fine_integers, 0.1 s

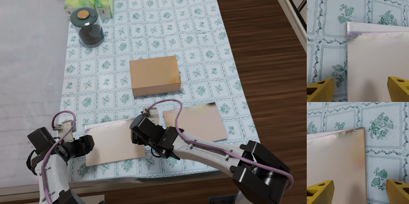R 288 82 78, 49 29 -82, 6 -95 -30, 59. L 275 323 69, 51 -20 -83, 7 -96 28, 59. Camera 15 55 874, 45 -2 -89, -10 -99 -2
28805,8232,7814,-27331,240,-7254,5882,27487,32279,6850,27782,2087,7571,5875

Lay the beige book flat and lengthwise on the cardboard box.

29051,9276,6476,-27197,495,-7469,5842,27799,32090,6136,27421,1965,7850,5794
